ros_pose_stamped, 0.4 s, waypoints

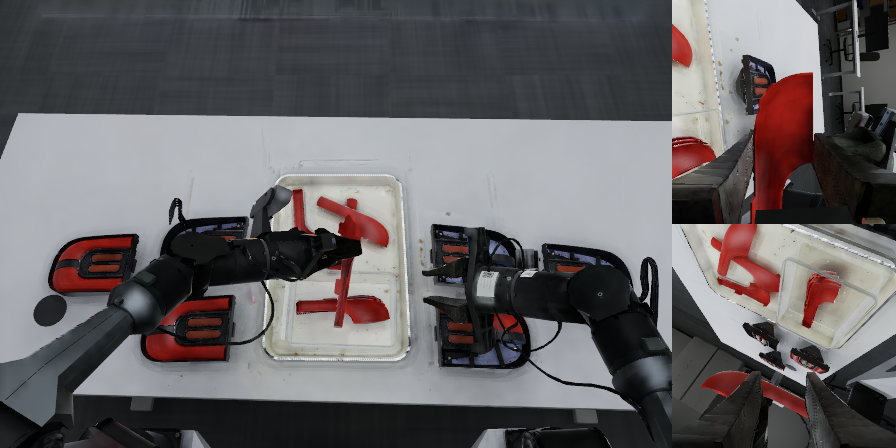R 215 -132 206, 29 68 -67, -89 -6 -45, 32. L 266 -3 212, 25 -85 -47, -10 -51 86, 44. Camera 1 -2 856, 43 1 -90, 0 -100 -2
right_pose: {position: {x: 0.2149, y: -0.1315, z: 0.2058}, orientation: {x: -0.721, y: 0.561, z: 0.104, w: 0.393}}
right_gripper: {position: 0.0318}
left_pose: {position: {x: 0.2656, y: -0.0032, z: 0.2122}, orientation: {x: 0.857, y: 0.018, z: 0.136, w: 0.497}}
left_gripper: {position: 0.0436}

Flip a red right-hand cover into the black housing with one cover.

right_pose: {position: {x: 0.2114, y: -0.0949, z: 0.2555}, orientation: {x: -0.733, y: 0.429, z: 0.089, w: 0.521}}
right_gripper: {position: 0.0324}
left_pose: {position: {x: 0.2615, y: 0.0011, z: 0.2384}, orientation: {x: 0.807, y: 0.140, z: 0.038, w: 0.572}}
left_gripper: {position: 0.0302}
